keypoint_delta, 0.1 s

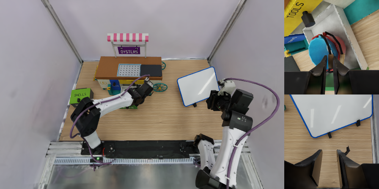R 361 629 326, 0 57 82, 100 -1 0, 31. L -75 759 444, -11 70 71, 71 55 -43, 10. Camera 863, -2 86 51, 100 2 0

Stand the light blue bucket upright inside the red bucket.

R500500500495500500504500500 L501513493488498501495502496
